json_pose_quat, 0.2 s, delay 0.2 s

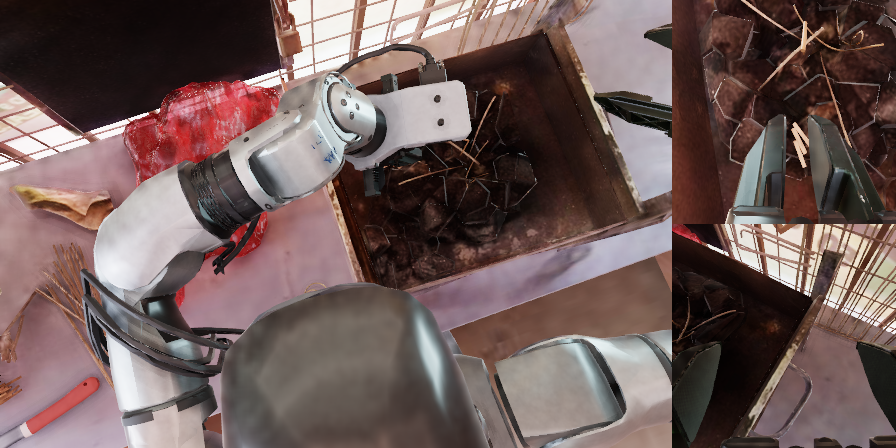R 244 -338 240, 67 43 -60, 52 -86 -4, 82. L 248 -129 172, -6 -58 -82, -98 19 -7, 13. Camera 103 3 691, 17 -5 -98, -30 -96 0
{"right": {"position": [0.244, -0.338, 0.240], "rotation": [0.137, -0.864, -0.230, -0.427], "gripper": 0.082}, "left": {"position": [0.248, -0.129, 0.172], "rotation": [0.212, 0.597, -0.742, 0.217], "gripper": 0.013}}

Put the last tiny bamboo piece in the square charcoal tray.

{"left": {"position": [0.254, -0.104, 0.203], "rotation": [0.209, 0.599, -0.740, 0.223]}}
